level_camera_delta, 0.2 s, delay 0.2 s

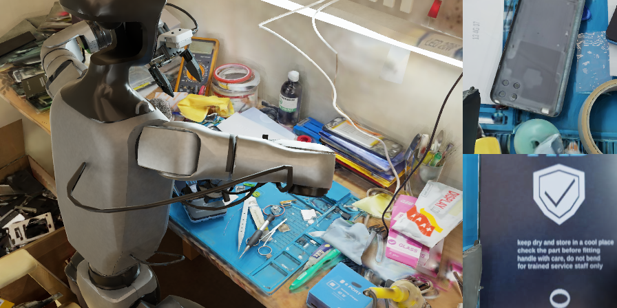R -56 726 771, -28 84 47, 92 9 39, 71. L -98 606 995, 53 70 -48, -67 -1 -75, 79. Camera 752, 0 63 78, 100 0 0

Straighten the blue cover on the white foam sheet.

R506504508505489492459 L500500500500500500501
